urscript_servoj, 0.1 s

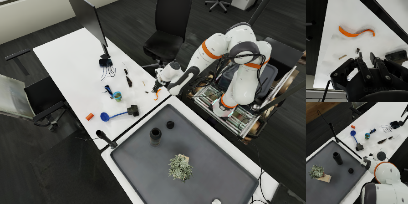R joints -58 15 3 -140 13 181 -9, 319 -491 88, 22 -34 -91, 85 52 1, 31. Camera 771 -6 1002, -35 -38 -86, -74 67 0
servoj([-1.0113, 0.2605, 0.0581, -2.4475, 0.2328, 3.1579, -0.1613])
rq_move(167)

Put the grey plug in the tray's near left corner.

servoj([-0.8374, 0.3490, -0.1524, -2.2067, 0.1804, 2.8198, 0.0272])
rq_move(151)
